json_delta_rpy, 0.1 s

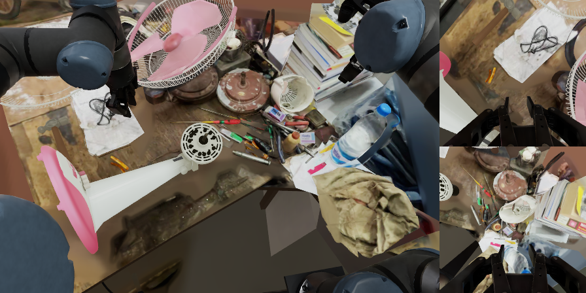R 463 -397 332, 24 -7 -97, 63 -75 21, 53. L 542 136 166, 0 1 -100, 94 -34 -1, 40. Camera 60 3 746, 49 -14 -86, -16 -98 7

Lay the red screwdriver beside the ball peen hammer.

{"left": {"position": {"x": 0.0, "y": -25.7, "z": 0.3}, "rotation": {"roll": 0.2, "pitch": 0.0, "yaw": 1.2}, "grip": 0.36}}
